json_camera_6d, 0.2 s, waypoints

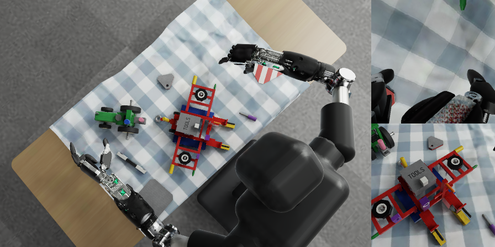R 184 -223 1064, -23 19 95, -94 -31 -17, 97, tips 14 -14 143, -3 106 139, -2 40 81, -17 39 79, -33 39 78. L -338 67 917, -13 -99 2, -87 10 -49, 96, tips 8 -12 144, 23 108 135, 14 40 79, 28 40 75, 44 41 72. Camera 1104, 0 -10 -99
{"right": {"position": [0.184, -0.223, 1.064], "rotation": [-0.265, 0.931, -0.250, -0.936, -0.310, -0.165], "gripper": 0.097, "thumb": [0.014, -0.014, 0.143], "index": [-0.003, 0.106, 0.139], "middle": [-0.002, 0.040, 0.081], "ring": [-0.017, 0.039, 0.079], "little": [-0.033, 0.039, 0.078]}, "left": {"position": [-0.338, 0.067, 0.917], "rotation": [-0.482, 0.077, 0.873, -0.867, 0.101, -0.488], "gripper": 0.096, "thumb": [0.008, -0.012, 0.144], "index": [0.023, 0.108, 0.135], "middle": [0.014, 0.040, 0.079], "ring": [0.028, 0.040, 0.075], "little": [0.044, 0.041, 0.072]}}

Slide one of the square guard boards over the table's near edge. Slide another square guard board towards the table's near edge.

{"right": {"position": [0.246, -0.282, 1.079], "rotation": [-0.383, 0.919, 0.100, -0.924, -0.381, -0.033], "gripper": 0.097, "thumb": [0.014, -0.014, 0.143], "index": [-0.003, 0.106, 0.139], "middle": [-0.002, 0.040, 0.081], "ring": [-0.017, 0.039, 0.079], "little": [-0.033, 0.039, 0.078]}, "left": {"position": [-0.338, 0.067, 0.917], "rotation": [-0.482, 0.077, 0.873, -0.867, 0.101, -0.488], "gripper": 0.096, "thumb": [0.008, -0.012, 0.144], "index": [0.023, 0.108, 0.135], "middle": [0.014, 0.040, 0.079], "ring": [0.028, 0.040, 0.075], "little": [0.044, 0.041, 0.072]}}
